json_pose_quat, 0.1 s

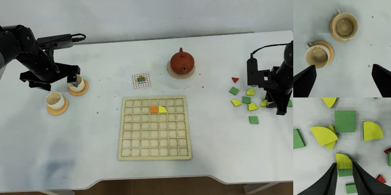R 364 -372 18, 0 -8 -100, 97 -24 2, 24. L 411 288 120, 17 -2 -99, 6 -100 3, 83. Camera 20 -2 630, 54 4 -84, -3 -100 -7
{"right": {"position": [0.364, -0.372, 0.018], "rotation": [0.030, 0.787, 0.615, -0.026], "gripper": 0.024}, "left": {"position": [0.411, 0.288, 0.120], "rotation": [0.013, 0.996, 0.031, 0.086], "gripper": 0.083}}

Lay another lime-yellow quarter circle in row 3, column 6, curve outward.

{"right": {"position": [0.363, -0.364, 0.040], "rotation": [0.030, 0.792, 0.610, -0.026], "gripper": 0.012}, "left": {"position": [0.411, 0.288, 0.119], "rotation": [0.013, 0.996, 0.032, 0.086], "gripper": 0.084}}
